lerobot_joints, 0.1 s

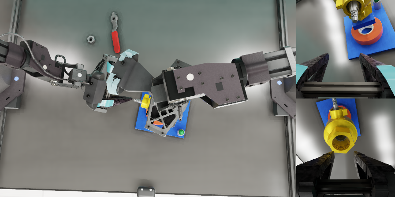R joints 13 17 -16 -2 91 37, -96 -48 212, 4 -4 -100, 92 -39 5, 35. L joints -5 9 54 -3 -35 26, -35 47 81, -6 -88 -46, -89 25 -37, 54. Camera -194 5 811, 18 -1 -98, 3 -100 1
{"right_j1.pos": 13.0, "right_j2.pos": 17.5, "right_j3.pos": -16.0, "right_j4.pos": -1.9, "right_j5.pos": 91.3, "right_j6.pos": 36.7, "right_grip.pos": 55, "left_j1.pos": -4.9, "left_j2.pos": 9.1, "left_j3.pos": 53.5, "left_j4.pos": -2.8, "left_j5.pos": -35.3, "left_j6.pos": 26.3, "left_grip.pos": 87}

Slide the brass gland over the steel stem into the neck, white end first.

{"right_j1.pos": 14.3, "right_j2.pos": 15.6, "right_j3.pos": -14.9, "right_j4.pos": -2.8, "right_j5.pos": 91.3, "right_j6.pos": 27.0, "right_grip.pos": 54, "left_j1.pos": -2.2, "left_j2.pos": 5.4, "left_j3.pos": 51.0, "left_j4.pos": -2.6, "left_j5.pos": -19.2, "left_j6.pos": 33.2, "left_grip.pos": 86}
